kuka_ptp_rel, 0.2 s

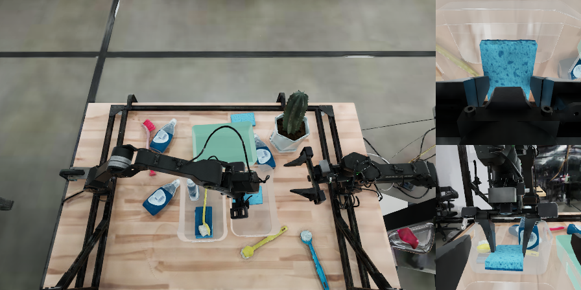R joints 2 5 1 5 -5 3, -23 -215 211, -11 99 3, 99 12 -4, 80. L joints -7 128 110 -46 -4 -7, -58 -81 124, 0 -48 -88, 100 2 -1, 52. Camera -297 13 1043, 42 0 -91, 0 -100 0

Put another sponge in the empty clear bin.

L: PTP_REL {A1 0.96, A2 5.57, A3 -2.51, A4 8.07, A5 0.36, A6 0.93}
L: GRIP(10.6)
